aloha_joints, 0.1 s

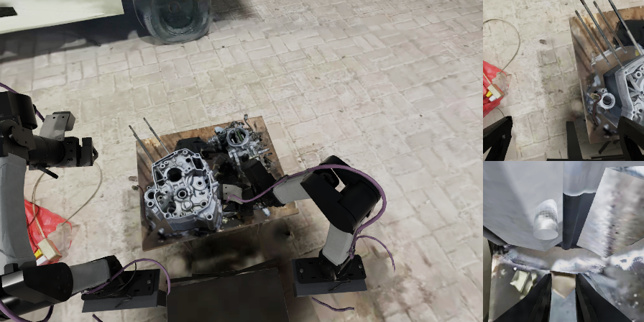R joints 39 103 38 11 -35 -40, 220 -9 27, 1 75 -66, 100 0 2, 20. L joints 14 74 91 -80 6 11, 271 360 303, 46 1 -89, 2 -100 0, 90. Camera -118 -36 872, 52 -4 -85, -7 -100 0
[0.237, 1.297, 1.581, -1.389, 0.100, 0.200, 1.00, 0.678, 1.797, 0.658, 0.193, -0.613, -0.703, 0.23]

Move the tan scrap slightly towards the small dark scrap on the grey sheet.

[0.237, 1.297, 1.581, -1.389, 0.100, 0.200, 1.00, 0.681, 1.808, 0.633, 0.209, -0.610, -0.688, 0.20]
